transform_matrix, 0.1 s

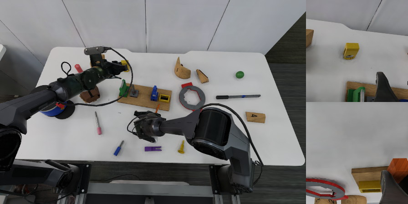R 262 -19 53, 52 -21 -83, 34 94 -2, 15. L 423 153 237, 77 -26 -57, -10 -95 30, 32. Camera -12 3 765, 44 -2 -90, 0 -100 2
right matrix: -0.782 0.338 0.524 0.262 0.267 0.941 -0.209 -0.019 -0.563 -0.023 -0.826 0.053; gripper: 0.015
left matrix: 0.623 -0.105 0.775 0.423 0.169 -0.950 -0.264 0.153 0.763 0.296 -0.574 0.237; gripper: 0.032

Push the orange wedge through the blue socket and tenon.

right matrix: -0.791 0.257 0.555 0.273 0.200 0.966 -0.161 -0.005 -0.578 -0.017 -0.816 0.046; gripper: 0.000
left matrix: 0.624 -0.104 0.775 0.423 0.169 -0.950 -0.264 0.153 0.763 0.295 -0.575 0.237
